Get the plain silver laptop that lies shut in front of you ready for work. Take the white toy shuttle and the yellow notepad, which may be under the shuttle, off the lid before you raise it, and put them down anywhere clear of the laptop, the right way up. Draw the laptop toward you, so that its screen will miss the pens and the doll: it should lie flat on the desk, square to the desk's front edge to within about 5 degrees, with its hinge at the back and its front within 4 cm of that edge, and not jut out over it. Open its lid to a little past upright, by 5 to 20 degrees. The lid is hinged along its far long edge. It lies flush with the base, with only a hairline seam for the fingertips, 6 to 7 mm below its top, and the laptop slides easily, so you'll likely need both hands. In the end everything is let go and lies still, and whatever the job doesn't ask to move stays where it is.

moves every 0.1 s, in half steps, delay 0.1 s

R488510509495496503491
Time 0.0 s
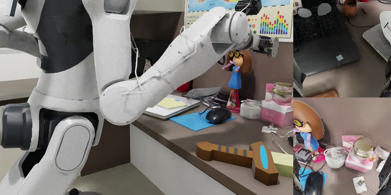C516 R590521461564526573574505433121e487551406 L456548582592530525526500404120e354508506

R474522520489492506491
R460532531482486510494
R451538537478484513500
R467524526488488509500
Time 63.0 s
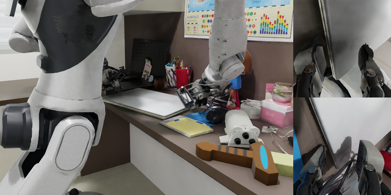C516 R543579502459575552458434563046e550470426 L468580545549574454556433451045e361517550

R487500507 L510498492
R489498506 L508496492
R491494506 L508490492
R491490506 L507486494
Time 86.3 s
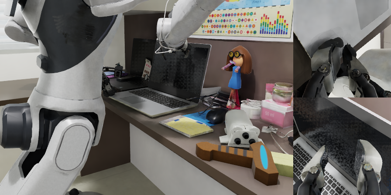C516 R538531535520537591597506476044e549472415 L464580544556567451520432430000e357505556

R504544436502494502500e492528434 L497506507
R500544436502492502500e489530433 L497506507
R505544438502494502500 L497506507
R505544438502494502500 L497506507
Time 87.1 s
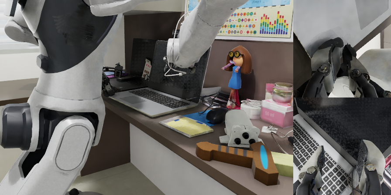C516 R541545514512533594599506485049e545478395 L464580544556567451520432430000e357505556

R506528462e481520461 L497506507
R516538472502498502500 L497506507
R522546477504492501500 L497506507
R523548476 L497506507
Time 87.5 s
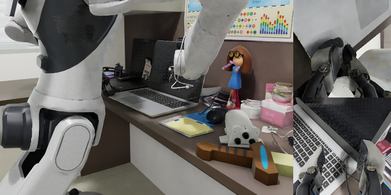C516 R544552506509531595599506489049e542481389 L464580544556567451520432430000e357505556

R527548492500496502500 L497506507
R530550508502492502500 L497506507
R535550509 L497506507
R528546516502496500500e512532534 L497506507
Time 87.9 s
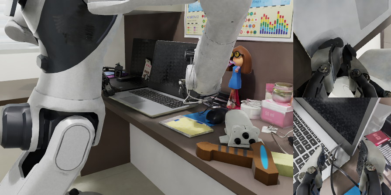C516 R551562504506530595599506492049e544485393 L464580544556567451520432430000e357505556

R520540524e510536535 L497506507
R513532520502496502500 L497506507
R501518524 L497506507
R498510529 L497506507
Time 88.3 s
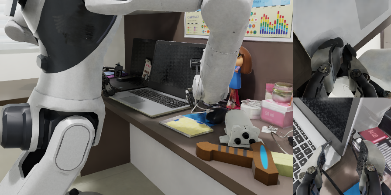C516 R556570508505529596600506494049e546490400 L464580544556567451520432430000e357505556

R493506532 L497506507
R493504526 L497506507
R493502516 L497506507
R495502513 L497506507
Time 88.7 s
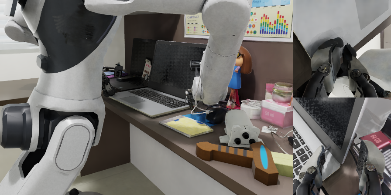C516 R556571512504529596600506494049e547492404 L464580544556567451520432430000e357505556

R495502515 L497506507
R494502518 L497506507
R494502518 L497506507
R494502518 L497506507
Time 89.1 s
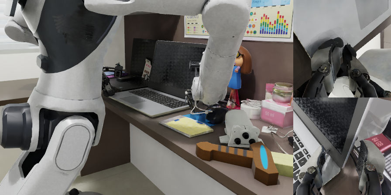C516 R556572514504529596600506494049e548493406 L464580544556567451520432430000e357505556

R494500511 L497506507
R493498508 L497506507
R495498503 L497506507
R495498503 L497506507
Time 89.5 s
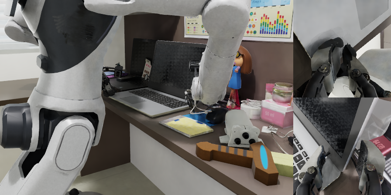C516 R556572516504529596600506494049e548493407 L464580544556567451520432430000e357505556

R495498503 L497506507
R495498503 L497506507
R495498503 L497506507
R495500503 L497506507
R497500503 L497506507
L497506507
L497506507
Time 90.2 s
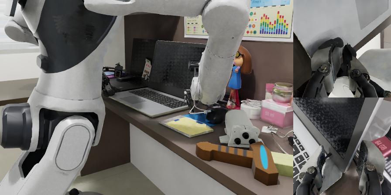C516 R556572516504529596600506494049e548494407 L464580544556567451520432430000e357505556

L497506507
L497506507
R494500499 L497506507
R486500501 L497506507
R486500501 L497506507
R487502499 L497506507
R487502495 L495506507
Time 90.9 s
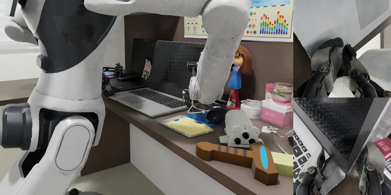C516 R554572517504528596600506494049e548494407 L464580544556567451520432430000e357505556

R484502491 L494504510
R484502493 L494504510
R482502494 L494504510
R480502492 L494504510
